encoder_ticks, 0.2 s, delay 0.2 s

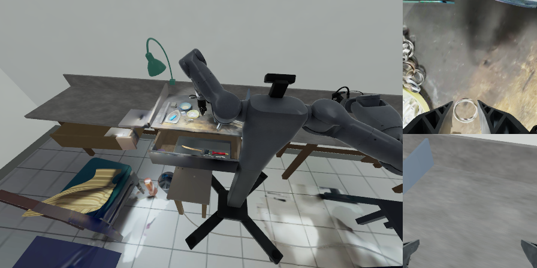R joints 13 35 -12 -119 67 33 32, 350 -408 261, 76 30 -57, 35 -93 -2, 82. L joints 145 51 -97 -88 -74 23 -36, 406 359 68, 1 0 -100, -87 -49 -1, 20. Camera -533 233 810, 69 9 -72, 13 -99 0
2192,2443,1913,699,2807,2425,2415,82,3695,2623,939,1049,1206,2307,1644,20

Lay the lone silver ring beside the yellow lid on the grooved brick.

2192,2443,1913,699,2807,2425,2415,82,3696,2628,926,1036,1169,2346,1661,0
